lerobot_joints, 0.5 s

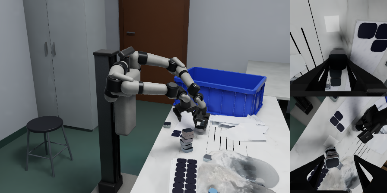R joints -72 70 -61 -108 10 -17 -73, 460 -162 189, 1 36 -93, 75 62 24, 82. L joints -76 24 -78 -87 19 50 -58, 513 39 44, -3 -8 -100, -100 -2 3, 46. Torso joints 480. Base. Camera 743 -1685 871, -31 89 -34, 95 33 0
{"right_j1.pos": -71.6, "right_j2.pos": 70.2, "right_j3.pos": -60.7, "right_j4.pos": -107.9, "right_j5.pos": 10.2, "right_j6.pos": -17.4, "right_j7.pos": -73.0, "right_grip.pos": 91, "left_j1.pos": -75.6, "left_j2.pos": 23.9, "left_j3.pos": -78.0, "left_j4.pos": -86.6, "left_j5.pos": 18.8, "left_j6.pos": 50.2, "left_j7.pos": -58.0, "left_grip.pos": 51, "t1.pos": 480.0, "forward.pos": 0.0, "left.pos": 0.0, "turn_left.pos": 0.0}

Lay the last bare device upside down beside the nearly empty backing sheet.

{"right_j1.pos": -75.6, "right_j2.pos": 63.4, "right_j3.pos": -61.3, "right_j4.pos": -103.9, "right_j5.pos": -2.7, "right_j6.pos": -11.2, "right_j7.pos": -84.5, "right_grip.pos": 92, "left_j1.pos": -74.4, "left_j2.pos": 19.4, "left_j3.pos": -80.4, "left_j4.pos": -82.7, "left_j5.pos": 15.1, "left_j6.pos": 50.9, "left_j7.pos": -57.9, "left_grip.pos": 0, "t1.pos": 480.0, "forward.pos": 0.0, "left.pos": 0.0, "turn_left.pos": 0.0}
